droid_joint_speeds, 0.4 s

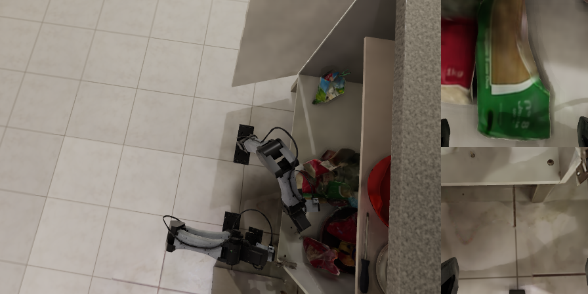R joints -1 14 24 -66 -1 0, 132 -230 132, 56 0 -83, 0 -100 -1, 97. L joints -50 111 68 -32 -29 -61, 313 -21 77, 52 13 -84, 25 -97 0, 96. Camera -85 -6 1169, -3 18 -98, 99 17 0

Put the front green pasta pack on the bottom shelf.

[0.00, 0.00, 0.00, 0.00, 0.00, 0.00, 0.00, 0.01, 0.14, -0.23, 0.40, 0.01, 0.04, 0.01]
